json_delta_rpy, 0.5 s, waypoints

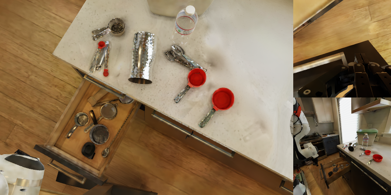R 237 222 -169, 3 -1 -100, 55 84 0, 0. Camera 384 -175 884, 19 4 -98, 23 -97 1

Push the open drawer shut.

{"arm": {"position": {"x": 53.3, "y": -7.9, "z": -40.0}, "rotation": {"roll": 0.6, "pitch": 1.3, "yaw": -1.2}}}
